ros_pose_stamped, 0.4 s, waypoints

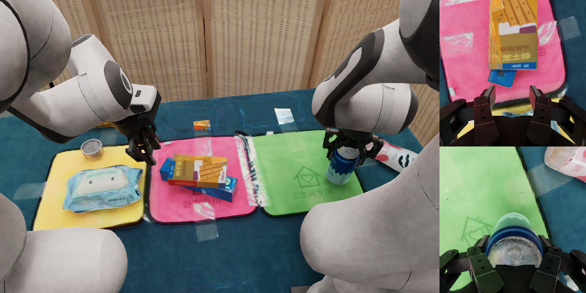R 352 -359 91, 0 0 -100, -37 -93 0, 63. L 382 146 125, -5 -29 -96, -99 16 0, 47. Camera -183 -1 771, 66 -3 -75, -7 -100 -2
right_pose: {position: {x: 0.3517, y: -0.3586, z: 0.0914}, orientation: {x: -0.982, y: 0.187, z: 0.000, w: 0.002}}
right_gripper: {position: 0.0629}
left_pose: {position: {x: 0.3825, y: 0.1457, z: 0.1254}, orientation: {x: 0.641, y: -0.753, z: 0.096, w: 0.114}}
left_gripper: {position: 0.0467}

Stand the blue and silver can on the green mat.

right_pose: {position: {x: 0.3538, y: -0.3586, z: 0.0837}, orientation: {x: -0.982, y: 0.186, z: -0.002, w: 0.002}}
right_gripper: {position: 0.0232}
left_pose: {position: {x: 0.3825, y: 0.1458, z: 0.1254}, orientation: {x: 0.641, y: -0.753, z: 0.095, w: 0.114}}
left_gripper: {position: 0.0463}
